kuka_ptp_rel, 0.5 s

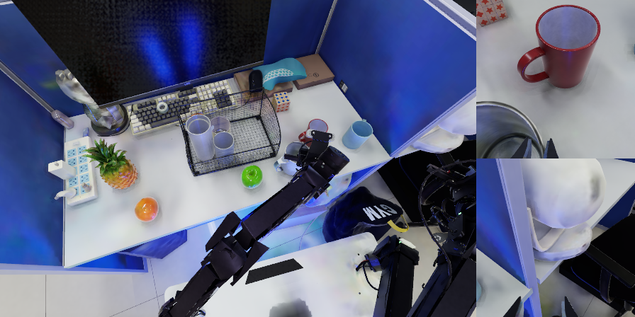R joints -53 24 41 -34 -6 -1, 160 -471 278, 65 -70 -31, -73 -68 1, 24. L joints -64 132 109 -19 -28 -21, 358 -201 113, 70 -36 -61, -46 -89 -1, 9. Camera 67 120 773, 44 -11 -89, -24 -97 0

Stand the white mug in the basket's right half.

R: GRIP(23.5)
L: PTP_REL {A1 0.07, A2 0.18, A3 0.49, A4 -0.68, A5 0.32, A6 -0.14}
L: GRIP(0.0)
